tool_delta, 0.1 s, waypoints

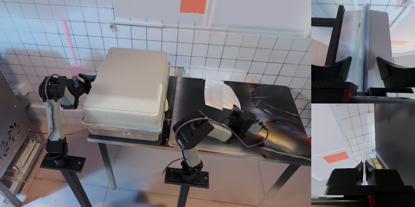R 405 882 816, 35 19 92, -21 97 -12, 5. L -341 973 1106, 59 2 81, -1 -100 3, 86. Camera 1081, 0 72 69, 100 -1 0

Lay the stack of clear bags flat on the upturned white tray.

R450454491515501487495 L500500500500500500501
